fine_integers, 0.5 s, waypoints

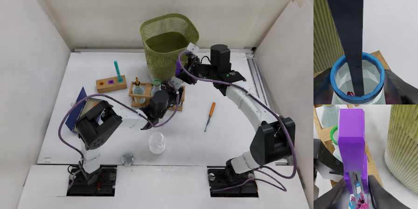R 374 -71 258, 40 86 -32, 91 -42 1, 18. L 379 -72 150, 87 -49 -8, -49 -87 0, 42. Camera -167 14 940, 50 1 -87, 0 -100 -1
37402,-7109,25797,-17964,-11645,-13038,1756,37884,-7196,15021,20143,-5344,18654,4241

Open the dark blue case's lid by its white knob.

37525,-7228,24433,-17952,-11619,-13066,1636,37897,-7190,15022,20155,-5332,18654,2722
